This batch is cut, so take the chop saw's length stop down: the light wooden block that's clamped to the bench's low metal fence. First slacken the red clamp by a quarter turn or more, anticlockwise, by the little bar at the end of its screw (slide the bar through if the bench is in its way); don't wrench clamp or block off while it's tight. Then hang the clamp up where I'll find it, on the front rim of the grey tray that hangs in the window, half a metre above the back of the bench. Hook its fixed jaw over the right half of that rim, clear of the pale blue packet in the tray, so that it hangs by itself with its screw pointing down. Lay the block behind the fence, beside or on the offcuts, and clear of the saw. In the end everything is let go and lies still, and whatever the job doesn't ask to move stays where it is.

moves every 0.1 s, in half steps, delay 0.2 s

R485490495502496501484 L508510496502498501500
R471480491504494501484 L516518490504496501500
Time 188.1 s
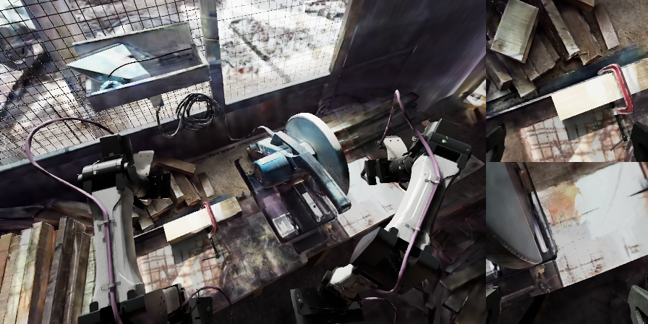C551 R601648353493589545599503510090 L433650341497589546600500507090

R449464482510490503475 L528530484508492502500
R427448473513486504483 L534532479512488502500
R414438467515482505491 L533532481516486503500
R406440465514482509495 L530532484518482503500
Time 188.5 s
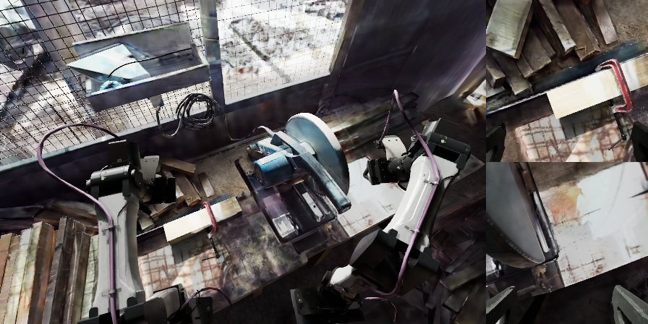C551 R599647352493588546599502512063 L437655339497589546600500507090

R406446467511482512495 L529534488518480503500
R406450467510484514500 L527534487518480503500
R402462464508486515500 L525534487520478504500
R400474459504486516500 L524534489520476504500
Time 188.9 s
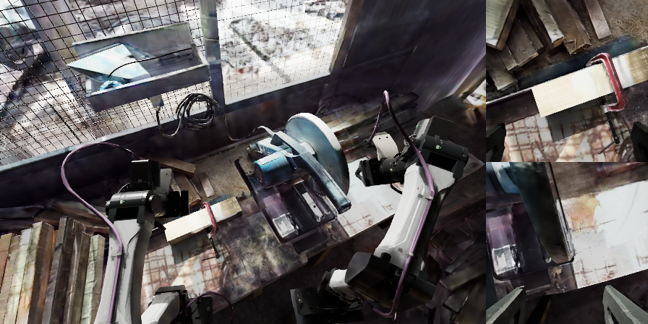C551 R586639348488585551598502521054 L445662335495586550600501509090

R398484456501488517500 L524534489520476504500
R428494467497494516500 L509518497516478503500
R432502469493496517500 L508518496516476501500
R428506469492496519500 L511522493516476501500
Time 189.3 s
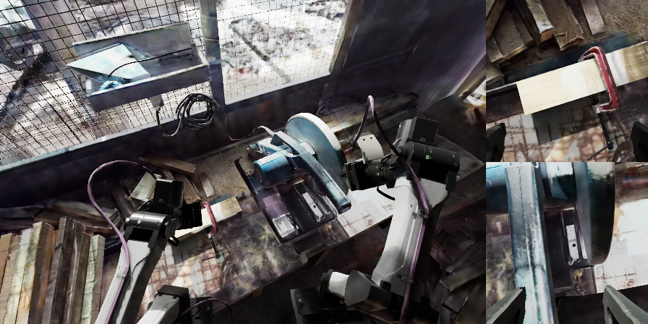C551 R572635343480583552595504530054 L452669331492583555599502513090

R411508462490492518500 L521534486516478503500
R437502466494498513500 L510524488514480502500
R441500467494500513500 L507522492516476503500
R439506468492502512500 L509524490518474502500
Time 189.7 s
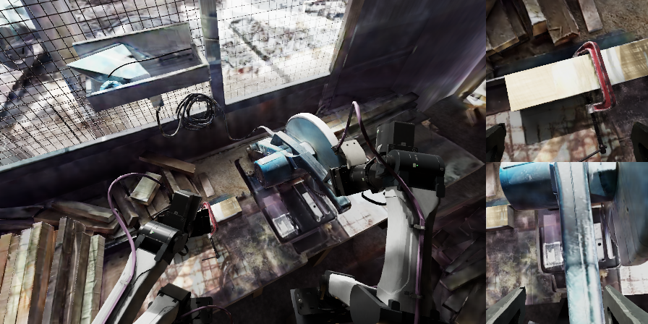C551 R560636339470583548592512536054 L457675329489581558599502517090

R421510465490498514500 L522534484518476503500
R446504477495502511500 L507522490516478503500
R452510493495506511500 L505522491516474503500
R446522504495508511500 L507526492518472502500
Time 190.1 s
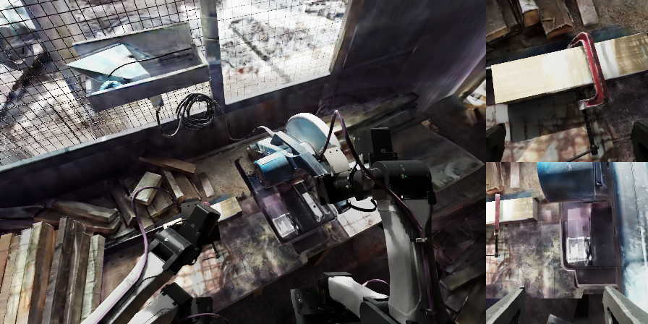C551 R548637333463583542589519541054 L462680326486578561598502520090

R427530505492502512500 L517538484518476503500
R427532513492504512500 L518542483518474503500
R430532522493508515500 L515538484522472505500
R428536528493508515500 L515534484522472503500
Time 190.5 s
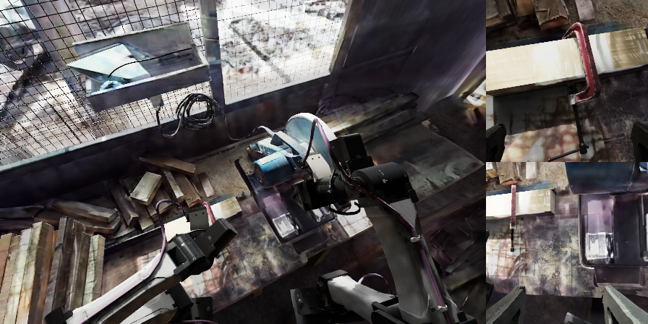C551 R538642331459584535587525542054 L467686323483575564597501526090

R447526528496508513500 L500520492520476502500
R445524529496506513494 L500520492520476502500
R439526527496504513494 L505520491521478500500
R423536524493500515500 L514532483519480506500
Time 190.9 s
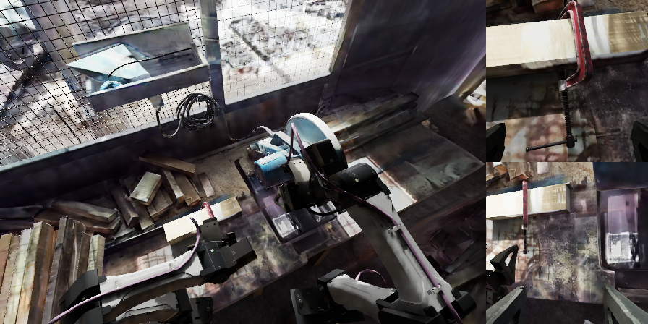C551 R528649333456584530586531540053 L473693320477572566595501532090

R441528522494500513500 L504522489517484505500
R438524523495502515500 L495510494518484503500
R430524522495500517500 L492502500516486501500
R417536518490496518500 L492506498515490507500
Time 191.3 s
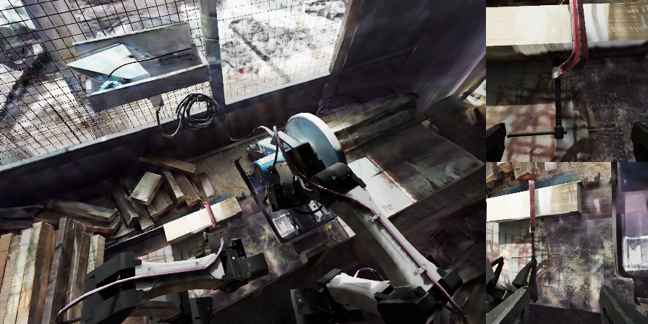C551 R520656335453584525585536538049 L478699317472568567592500538090

R434526517493498515500 L492502498512494508500
R434524517493498517500 L489496501510496507500
R428524517492498519500 L484490504508496507500
R415536518490496520500 L484488505508498509500
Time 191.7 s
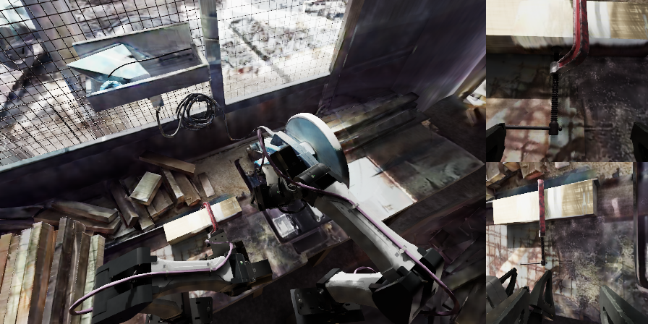C551 R511662337449584520583542537049 L479701316470567568590497542090

R433528513491496516500 L482488505507498511500
R435528515493498517500 L482488505507500511500
R431528519495498517500 L482490503505500510500
R421544519493496517500 L485494502503500509500
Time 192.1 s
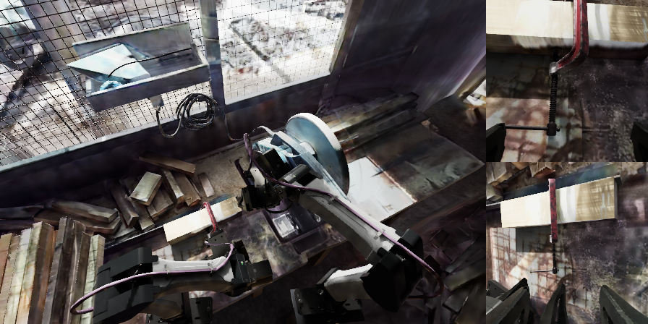C551 R501669339445582514580548535049 L479701317470566569590495544090

R440534513494496513500 L488496498500500506500
R447536517496496513500 L492500498
R447538521498498514500 L494502498
R442556526496496513500
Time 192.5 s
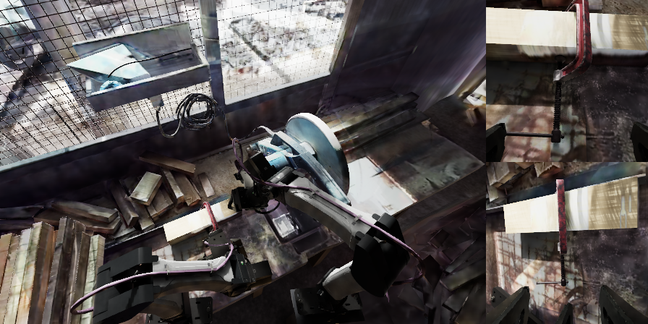C551 R493677342441580510578553533049 L477699317468563571590497544090

R452546519497496510500
R454540519499496510500
R455530517500496513500
R455534517500496513500
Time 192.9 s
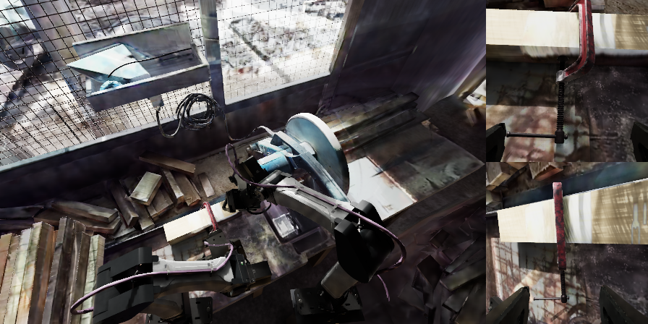C551 R488685345440580507577555532049 L477700317467563570590498544090

R460538513499496510500
R465528510500498508500
R470516508500498508500
R473512506500498508500
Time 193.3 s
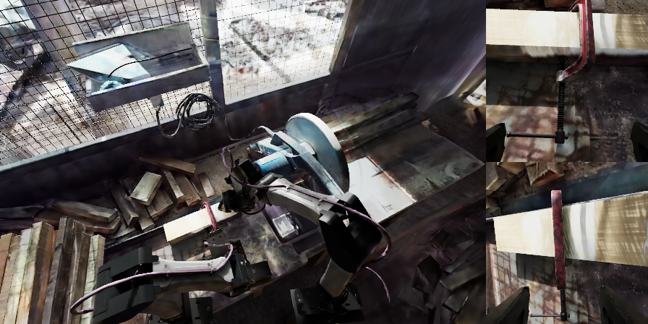C551 R483692348438578507576557532049 L477700317467563570590498544090

R478512504500496506500
R478514504498496506500
R479516502498496506500
R479514502498496506500
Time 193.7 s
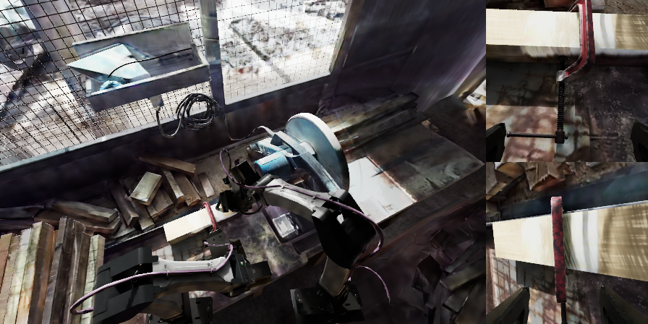C551 R481694349437577507575558532049 L477700317467563571590498544090

R479512502500496506500
R481506500
R484502499
R487502496
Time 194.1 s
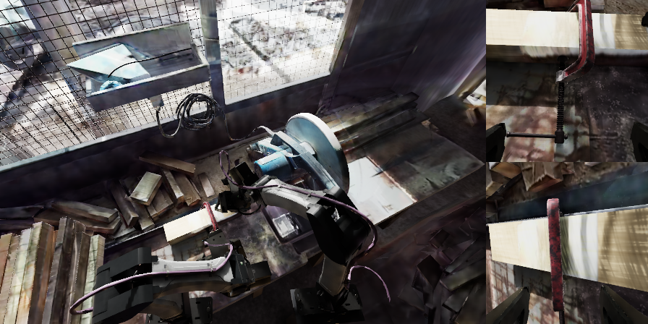C551 R480697350436577506574559532049 L477700317467563571590498543090

R487502496
R489502495
R491502495
R494500498
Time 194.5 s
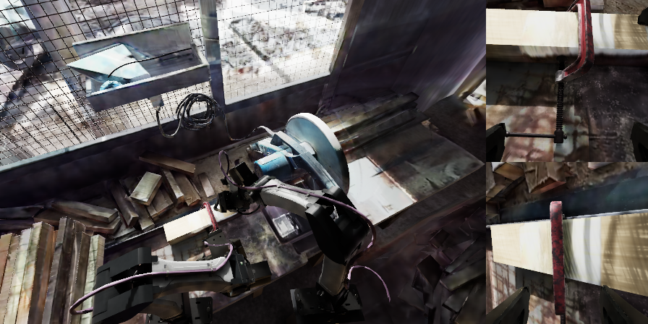C551 R479697350435576506573560533049 L477700317468563571590498543090

hold
hold
hold
hold
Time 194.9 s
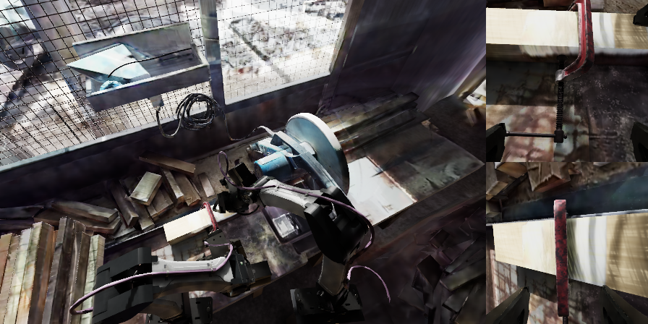C551 R478697350435575505572561533049 L477700317468563570590498544090

R492504498500500500490 L501506503
R487508496502500501490 L501512504
R476516497501498503491 L500524508501500503500
R469524499501498503495 L500534515
R470530503502500501492 L499538516
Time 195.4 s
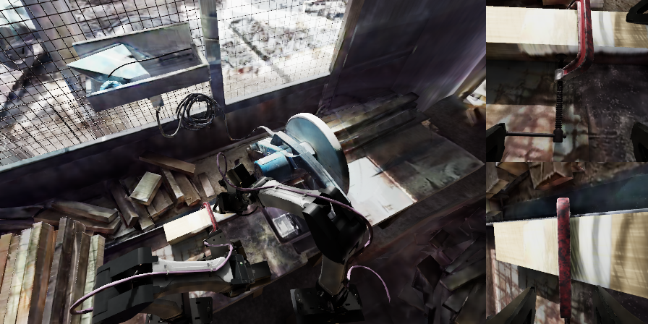C551 R476698349434575504572561533039 L477701317468563571590497543090

R473526506502502501494 L503534518
R478514510 L507526517504500501500
R483508516506504502493 L508520515
R484506518506504502493 L504514514
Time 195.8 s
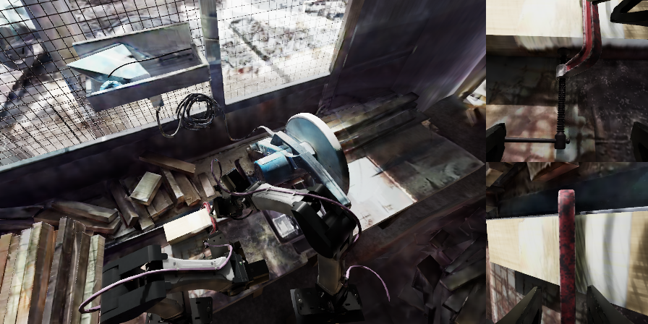C551 R472703347434575502571562534030 L476706318467564570590499544090

R484506518506504500500 L500510513
R486506517506504500500 L498508512
R484502518508504500500 L499506510505500504500
R486500519508504502500 L500502508505500504500
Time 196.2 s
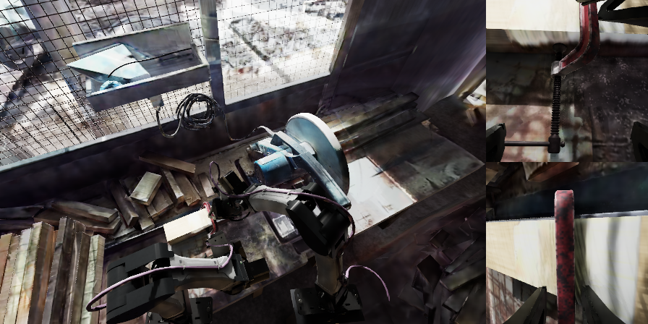C551 R470706347434575502571562533024 L477709320467564570590498544090

R488496519508504500500 L500500506505500504500
R492494519506504500500 L498498506505500504500
R495494515506502500500 L498498506505500506500
R498494514 L498498506505500504500
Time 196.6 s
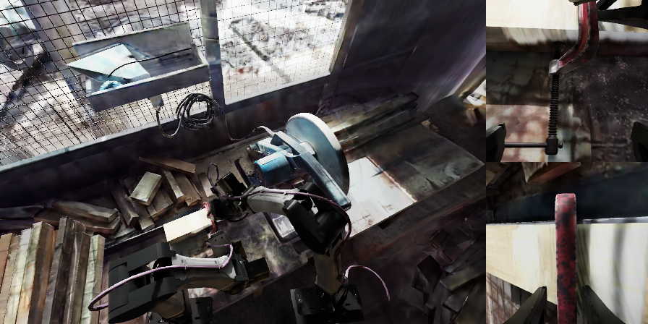C551 R469707348433575502571562534024 L477710320468564570590498544090

R498494514 L498498506
R498494514 L499496504
R498494514
R499494510
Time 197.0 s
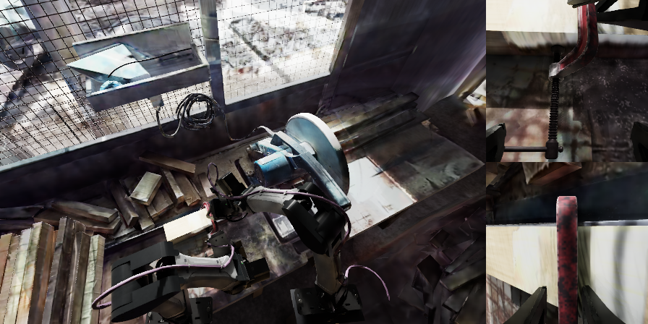C551 R468707348433575503571562534024 L477709321467562571590498543090

R500496506
hold
hold
hold
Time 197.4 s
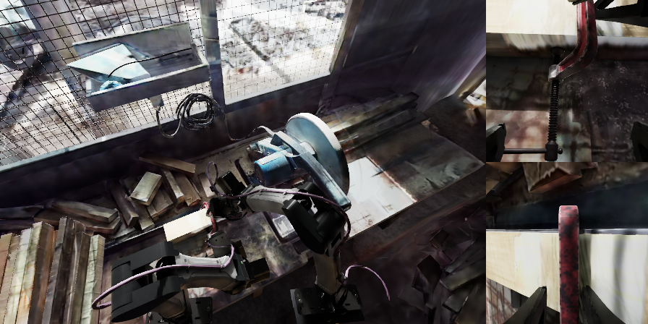C551 R468707349434575505571561534024 L477709321467561572590499543090

hold
R502500501500500500476
R503502499500500500476
R499498497499498502489 L501504498
R499498497499500502489 L499510497
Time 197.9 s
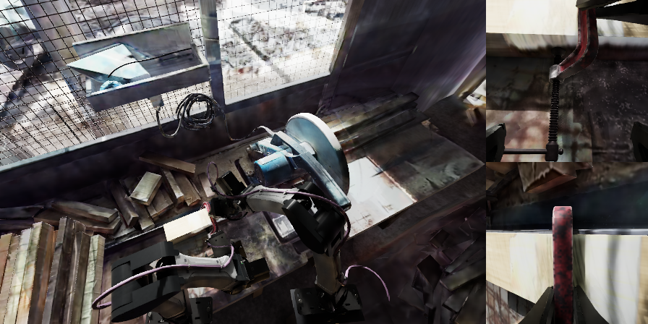C551 R469707350434575505572560534012 L477709321466561571590499543090

R499498497499500502489 L497518497
L497524497
L495528496
L495530496
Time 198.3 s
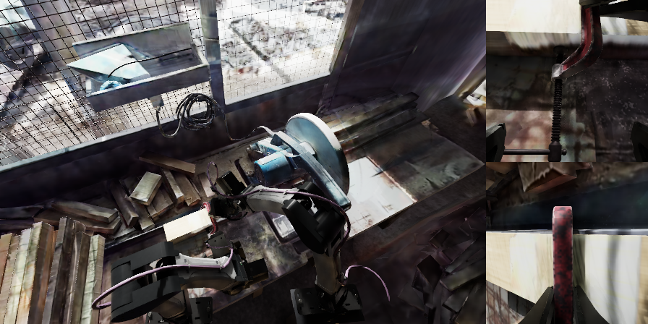C551 R469707350434575505572560534012 L476711320466561571590499543090

L499524497
L503522499
L504522499
L503524499
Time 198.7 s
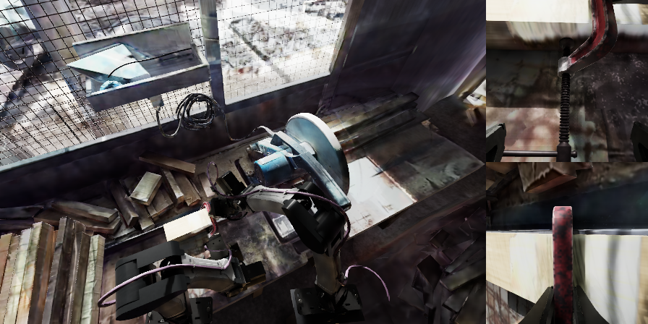C551 R469707350434575505572560534012 L474714320466561571590499543090

L503520499
L503518499
L504520499
L503518499
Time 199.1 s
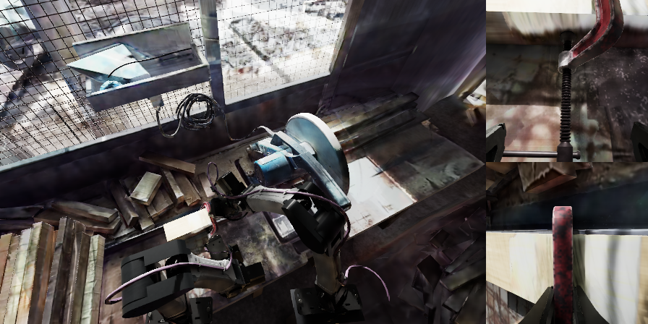C551 R469708350434575505572560534012 L474716320466561571590499543090

L503512499
L504508499
L503506499
L503506499
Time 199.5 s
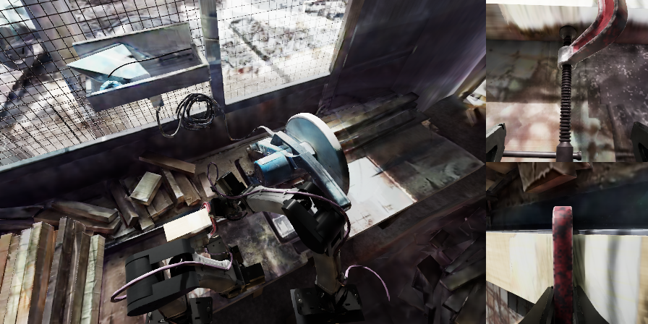C551 R469708350434575505572560534012 L474718320466561572590499543090

L503506499
L503506499
hold
hold
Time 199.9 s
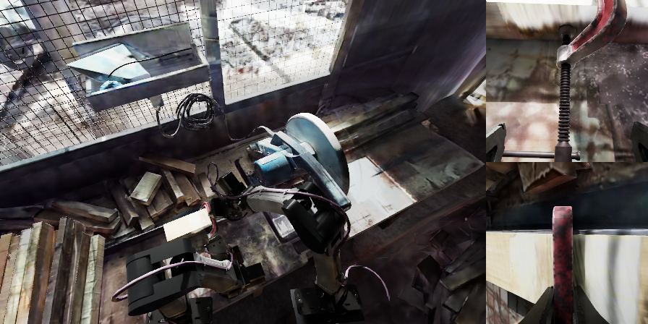C551 R469708350434575505572561534012 L474718320466561572590499543090

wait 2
L496496499
L493492496
L484490491
L476490484
L477492487
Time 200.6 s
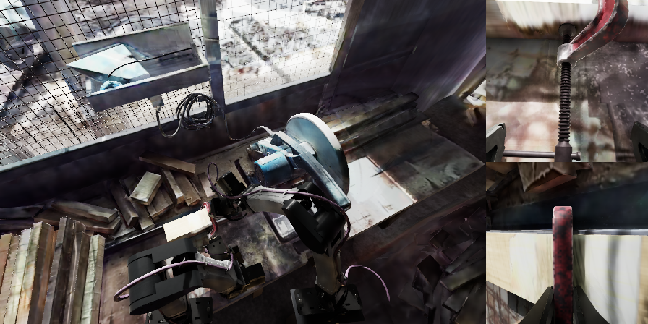C551 R469708350434575505572561534012 L474718320466561572590498544090

L478496485
L478498485
L476498482
L479498485
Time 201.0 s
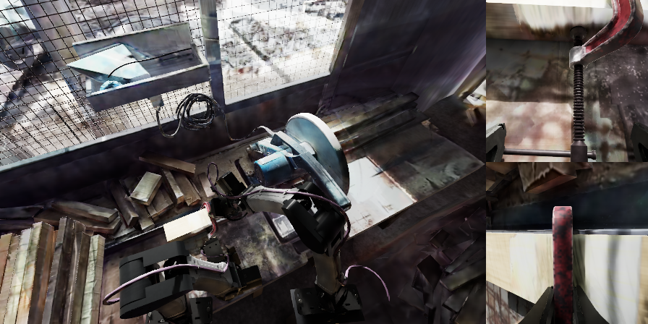C551 R469708349434575505572561534012 L471718318467561572590498544090

L486502490
L488510492
L490510493
L494512494
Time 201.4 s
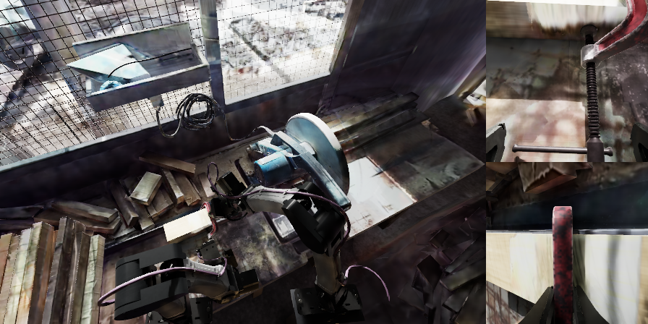C551 R469708349434575505572561534012 L469718317466561572590498544090

L499512496
L501510496
L501506498
L499504497
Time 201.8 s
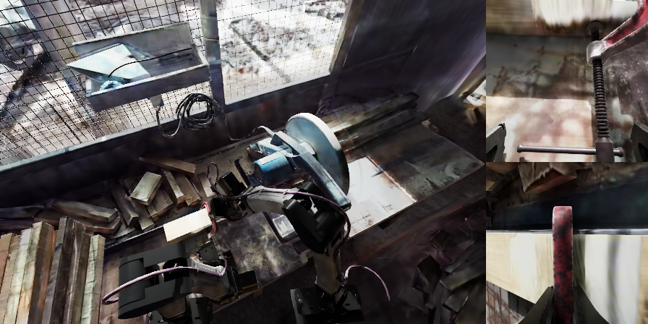C551 R469708349434575505572561534012 L468719316466561572590498544090

L499504497
L497502497
L497502497
L497502497
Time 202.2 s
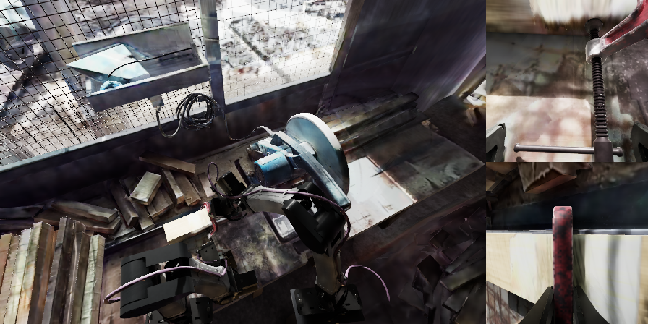C551 R469708349434575505572561534012 L468720316466561572590498544090

L499502497
hold
hold
hold
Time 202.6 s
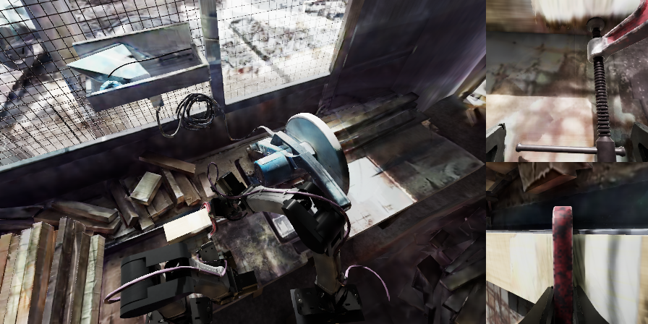C551 R469708349434575505572561534012 L468720316466561571590498544090

L504502499
L507502498
L518502502
L529502507
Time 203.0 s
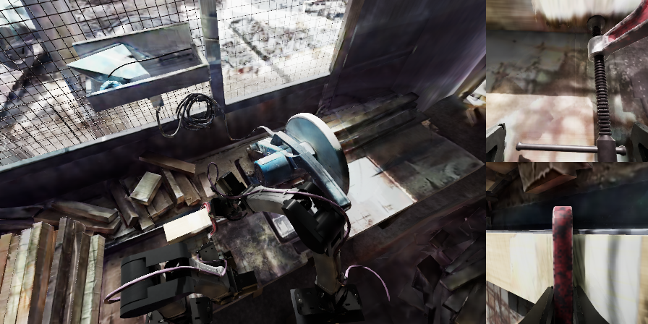C551 R469708349434575505572561534012 L468720316466562571590499544090

L540500514
L543498517
L533498514
L531498514
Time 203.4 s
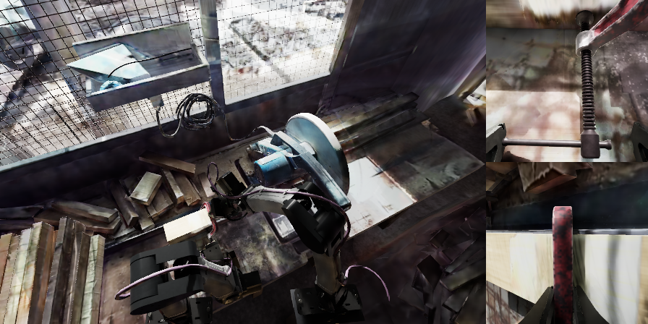C551 R469708349434575505572561534012 L472721317466562571590500544090

L527498513
L529498515
L529496515
L522498511
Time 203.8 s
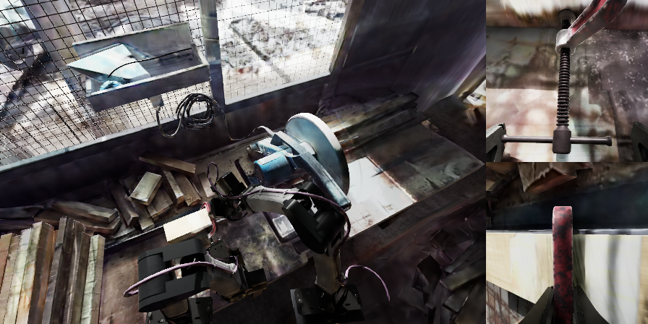C551 R469708349434575505572561534012 L476721318466562571590499543090

L520498510
L520498510
L521498513
L517498512
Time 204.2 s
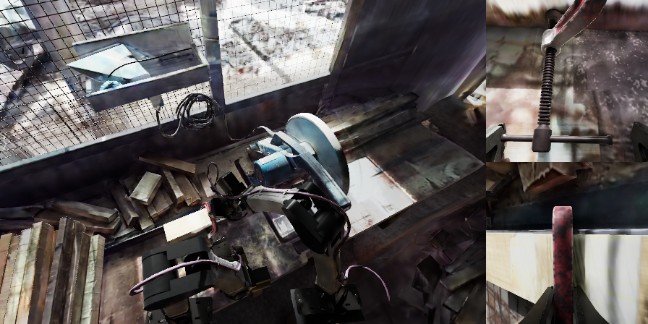C551 R469708349434575505572561534012 L479720319467562571590498543090

L510498507
L506498506
L506498506
L506498506
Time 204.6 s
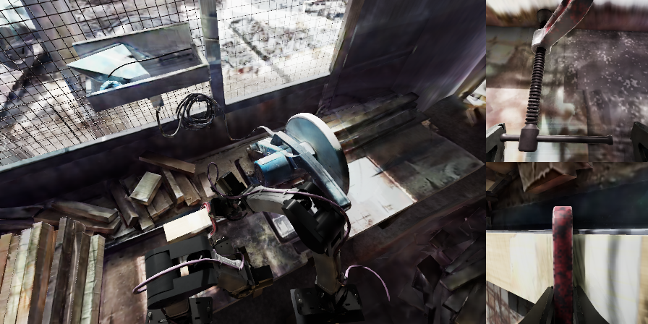C551 R469708349434575505572561534012 L480720320467562571590498543090

L506498506
L505498504
hold
hold
hold
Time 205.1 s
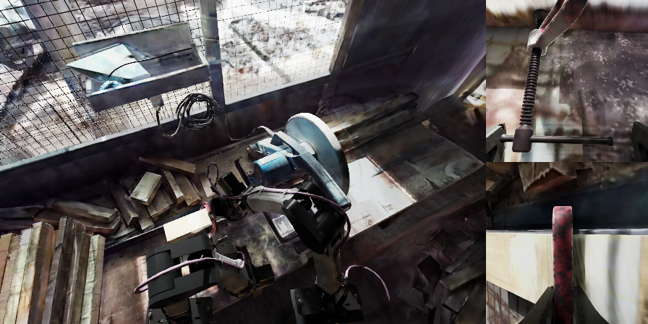C551 R469708349434575505572561534012 L481720320467562571590498544090

hold
L500494494498504506500
L500488487495510511500
L502478480490518520488
L502472473483526526488
L503470478480532531480
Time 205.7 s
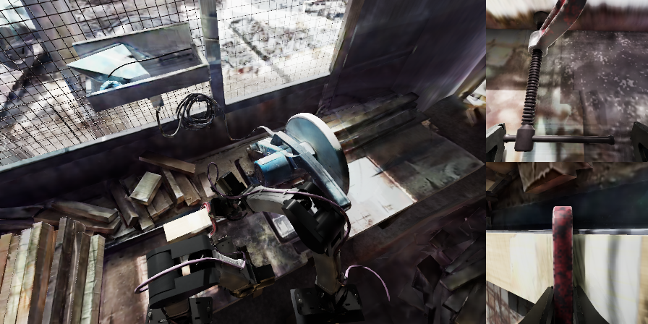C551 R469708349434575505572561534012 L481720320466562571591502542087

L501472484477534533487
L499480489476536537486
L500484492476538538493
L506490495476538537490
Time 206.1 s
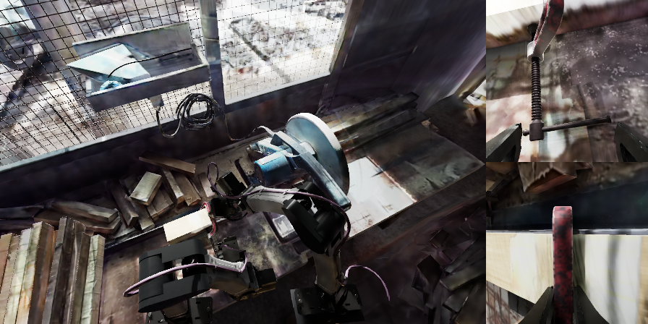C551 R469708349434575505572561534012 L481715318467562571594518528065

L507494498476538537493
L510496501477538535490
L512496502475538534493
L511496504475538532490
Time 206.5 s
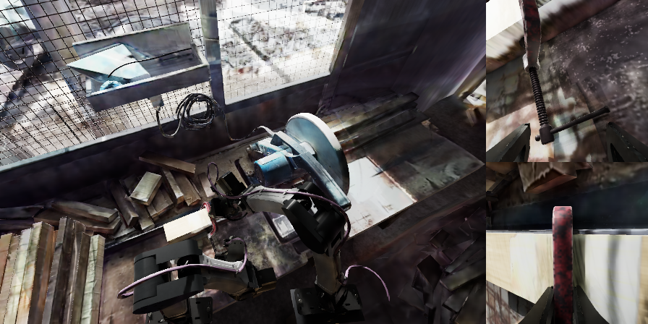C551 R469708349434575505572561534012 L481714317467563570592539507053

L513496504475538532493
L513498506476538530495
L515500507476538530500
L515504507477538528500
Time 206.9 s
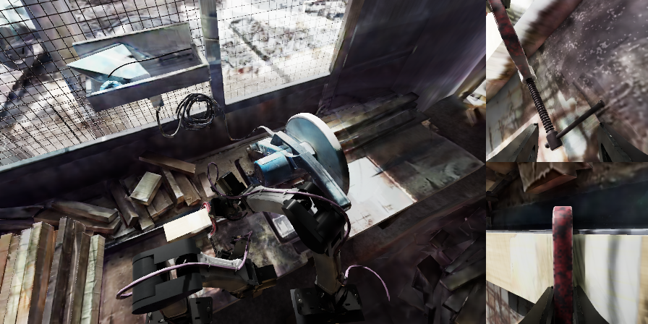C551 R469708349434575505572561534012 L481714318467565568580558483041

L519506508477538526500
L518508510477538526500
L516510509477538526500
L515510511480534523500
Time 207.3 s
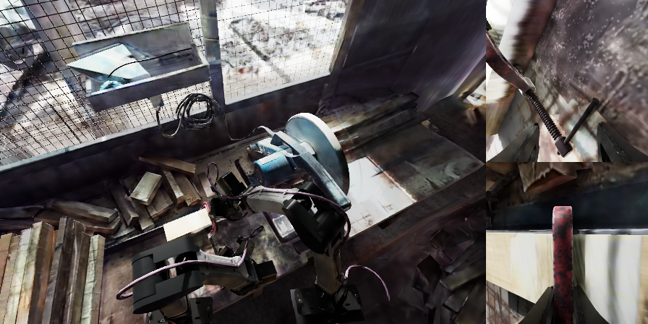C551 R469708349434575505572561534012 L481714319467567567565567465041

L513512512481532521500
L510510516488522513500
L507510517492514504500
L505508516496508499500
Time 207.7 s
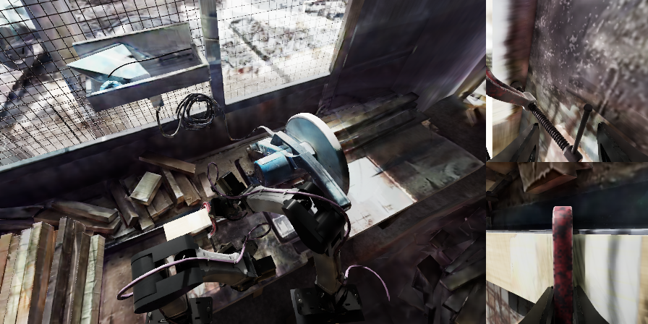C551 R469708349434575505572561534012 L481715321467568565548572450041

L505508510497506497500
L503508509497504495500
L501508509500502494500
L502506507500500492500
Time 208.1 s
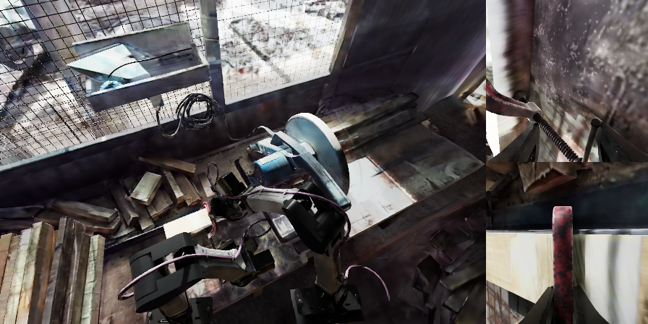C551 R469708349434575505572561534012 L480715323467569565543572446041

L506504502500500492500
L508504500501500490500
L508504500501500490500
L508504500501500490500
